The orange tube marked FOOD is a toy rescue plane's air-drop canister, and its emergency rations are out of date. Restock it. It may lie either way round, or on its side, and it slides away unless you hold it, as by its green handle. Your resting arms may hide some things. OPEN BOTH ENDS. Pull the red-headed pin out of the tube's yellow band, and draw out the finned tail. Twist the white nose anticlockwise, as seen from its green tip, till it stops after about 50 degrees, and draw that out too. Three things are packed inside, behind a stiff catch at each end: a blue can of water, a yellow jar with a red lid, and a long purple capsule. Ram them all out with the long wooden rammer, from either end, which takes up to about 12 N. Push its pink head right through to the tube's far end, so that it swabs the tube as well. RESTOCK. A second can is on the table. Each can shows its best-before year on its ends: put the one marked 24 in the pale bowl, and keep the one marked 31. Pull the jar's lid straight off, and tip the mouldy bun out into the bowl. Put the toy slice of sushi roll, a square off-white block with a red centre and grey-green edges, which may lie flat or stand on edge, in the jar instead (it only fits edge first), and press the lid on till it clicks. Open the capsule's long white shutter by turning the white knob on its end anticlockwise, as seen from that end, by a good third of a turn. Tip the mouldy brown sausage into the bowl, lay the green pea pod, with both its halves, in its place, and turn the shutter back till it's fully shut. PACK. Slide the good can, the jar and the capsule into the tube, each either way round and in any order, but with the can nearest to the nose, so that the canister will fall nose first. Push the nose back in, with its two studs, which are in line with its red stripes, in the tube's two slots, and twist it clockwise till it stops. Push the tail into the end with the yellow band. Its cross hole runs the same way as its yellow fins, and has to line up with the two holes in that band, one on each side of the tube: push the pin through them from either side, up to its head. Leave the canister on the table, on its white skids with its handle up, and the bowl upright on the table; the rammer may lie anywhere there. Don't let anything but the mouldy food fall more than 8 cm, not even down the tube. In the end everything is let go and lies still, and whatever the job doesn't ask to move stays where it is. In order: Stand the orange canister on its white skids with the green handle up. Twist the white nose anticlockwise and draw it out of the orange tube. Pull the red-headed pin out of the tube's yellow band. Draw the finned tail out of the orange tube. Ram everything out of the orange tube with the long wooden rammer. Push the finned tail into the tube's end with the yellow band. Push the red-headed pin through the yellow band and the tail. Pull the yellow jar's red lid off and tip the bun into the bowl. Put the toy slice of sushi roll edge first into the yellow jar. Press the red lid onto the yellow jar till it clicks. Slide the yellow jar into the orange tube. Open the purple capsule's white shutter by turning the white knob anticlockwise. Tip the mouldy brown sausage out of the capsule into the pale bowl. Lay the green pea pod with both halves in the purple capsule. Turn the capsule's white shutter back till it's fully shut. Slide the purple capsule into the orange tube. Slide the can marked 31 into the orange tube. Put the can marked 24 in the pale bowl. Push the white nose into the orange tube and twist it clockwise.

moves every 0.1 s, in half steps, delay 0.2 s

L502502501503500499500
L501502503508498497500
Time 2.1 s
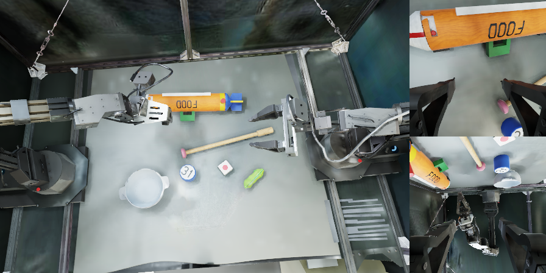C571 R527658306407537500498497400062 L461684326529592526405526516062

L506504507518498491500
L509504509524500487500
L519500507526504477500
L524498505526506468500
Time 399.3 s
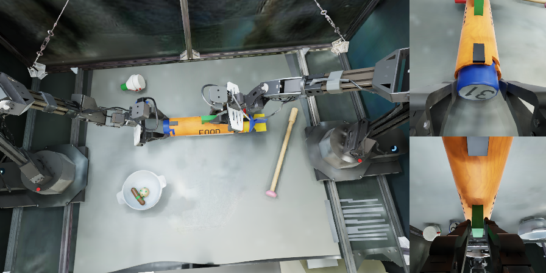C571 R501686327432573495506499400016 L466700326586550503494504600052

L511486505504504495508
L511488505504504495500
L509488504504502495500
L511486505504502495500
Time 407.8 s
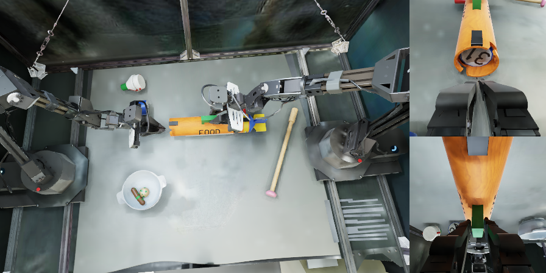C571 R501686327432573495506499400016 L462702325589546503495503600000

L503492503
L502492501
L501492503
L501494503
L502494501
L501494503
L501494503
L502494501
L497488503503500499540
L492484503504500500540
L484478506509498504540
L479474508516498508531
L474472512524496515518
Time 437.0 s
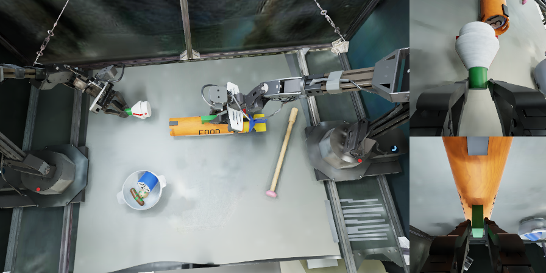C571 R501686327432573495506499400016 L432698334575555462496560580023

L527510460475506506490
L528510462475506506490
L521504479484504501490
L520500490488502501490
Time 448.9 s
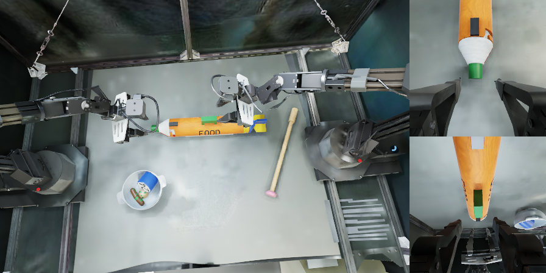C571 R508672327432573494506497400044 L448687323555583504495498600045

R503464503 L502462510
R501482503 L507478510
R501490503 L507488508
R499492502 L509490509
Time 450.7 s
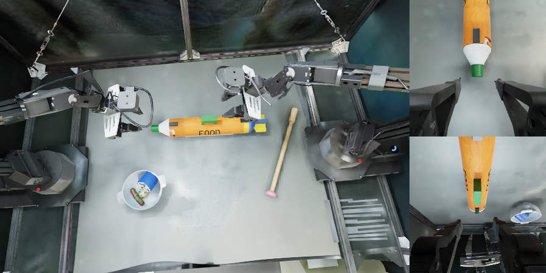C571 R510665327432573494507498400044 L447679323555583505495497600045

R499496502 L503498503
hold
hold
hold
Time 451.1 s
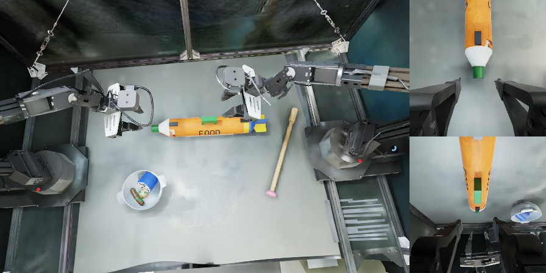C571 R509665327432573494506498400044 L447678324555583506495496600045

hold
hold
hold
hold
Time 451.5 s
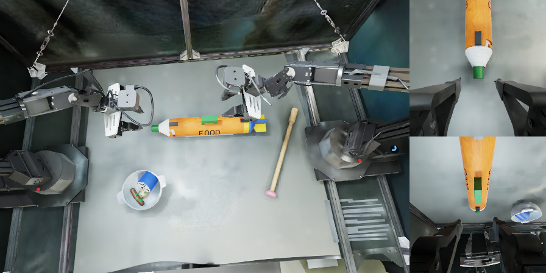C571 R509665327432573494506498400044 L448678324555583506495496600045

hold
hold
hold
hold
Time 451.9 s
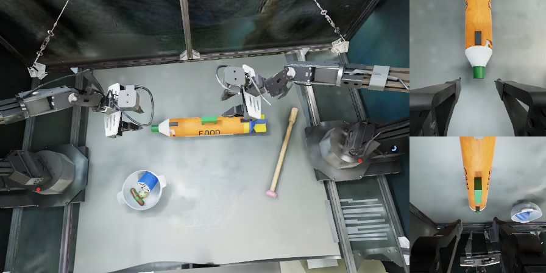C571 R509665327432573495506499400044 L448678324555583506495496600045

hold
hold
hold
hold
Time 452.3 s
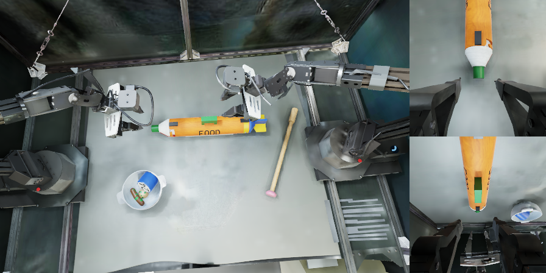C571 R509665327432573495506499400044 L448678324555583506495496600045

done
